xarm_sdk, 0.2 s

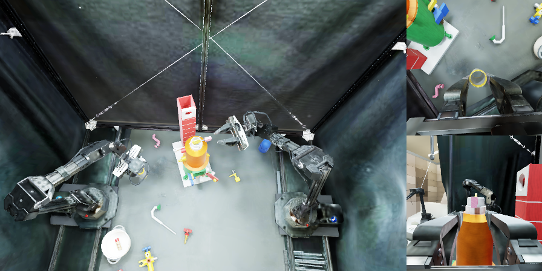R 241 -73 312, -38 86 32, 92 40 3, 31. L 137 258 143, -20 -42 -88, -86 50 -5, 36. Camera -207 7 1226, 44 -2 -90, 4 -100 4
right.set_servo_cartesian([240.7, -73.3, 312.4, 5.0, -71.0, -71.4])
right.set_gripper_position(427)
left.set_servo_cartesian([136.7, 258.0, 142.9, -176.8, -27.6, -121.7])
left.set_gripper_position(489)

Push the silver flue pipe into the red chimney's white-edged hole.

right.set_servo_cartesian([240.7, -73.3, 312.4, 4.9, -71.0, -71.2])
right.set_gripper_position(438)
left.set_servo_cartesian([180.2, 261.6, 192.1, -172.7, -24.0, -121.8])
left.set_gripper_position(0)
